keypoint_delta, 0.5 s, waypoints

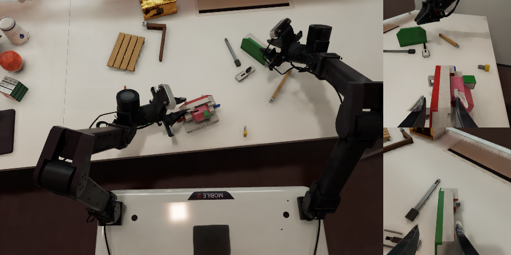R 252 805 572, -64 50 58, 67 0 74, 38. L -26 800 349, 90 25 35, 37 -1 -93, 34. Camera 902, 0 95 33, 100 1 0

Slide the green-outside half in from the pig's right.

R472521532501499504510498508 L500500500502500496498500504
